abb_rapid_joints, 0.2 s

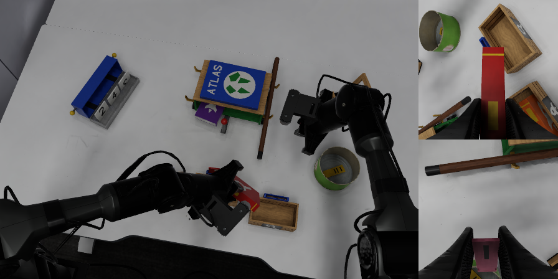R joints 11 110 -92 13 64 -74, 416 -177 163, 17 26 -95, 98 -17 12, 19. L joints -55 94 -65 -4 29 78, 238 -50 177, 29 -52 -80, -67 48 -56, 20. Camera 30 -37 944, 38 7 -92, 19 -98 0
T_ROB_R: MoveAbsJ [11.1,110.2,-92.4,13.0,64.1,-74.2], vmax, fine, tool0;
T_ROB_R: g_MoveTo 18.6;
T_ROB_L: MoveAbsJ [-55.4,93.6,-64.9,-3.7,29.0,78.4], vmax, fine, tool0;
T_ROB_L: g_MoveTo 19.9;

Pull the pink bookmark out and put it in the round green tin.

T_ROB_R: MoveAbsJ [7.6,110.9,-89.2,10.3,64.9,-79.9], vmax, fine, tool0;
T_ROB_R: g_MoveTo 0.4;
T_ROB_L: MoveAbsJ [-54.9,97.1,-68.3,-9.9,30.3,75.3], vmax, fine, tool0;
T_ROB_L: g_MoveTo 0.0;
